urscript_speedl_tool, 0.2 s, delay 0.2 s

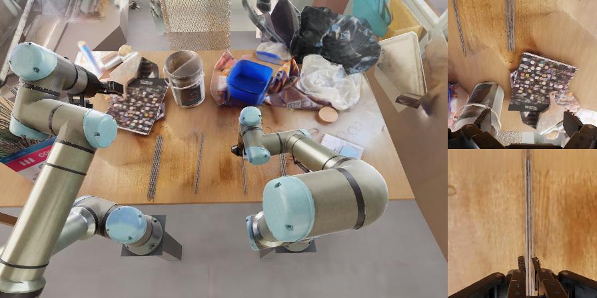R 97 992 502, 0 100 0, -100 0 -3, 11. L -383 615 545, 2 87 50, -100 3 -1, 88. Camera 1038, 0 88 48, 100 0 0

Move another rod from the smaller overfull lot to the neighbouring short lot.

speedl(in_tool([-0.058, -0.377, 0.063, 0.60, -0.07, 0.06]), a=5) # right
rq_move(224) # right
speedl(in_tool([0.000, 0.000, 0.000, 0.00, 0.00, 0.00]), a=5) # left
rq_move(0) # left
